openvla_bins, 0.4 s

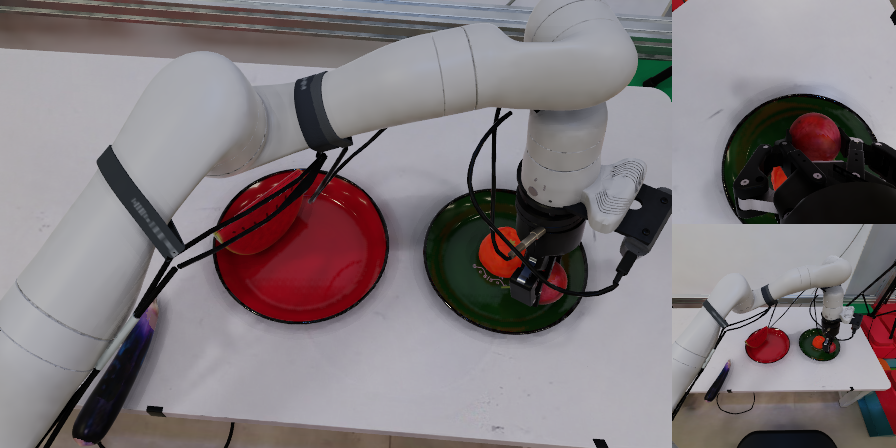R 269 76 823, 17 59 79, -59 70 -40, 59. Camera 801, 0 -50 -87

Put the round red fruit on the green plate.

127 133 137 128 127 129 217
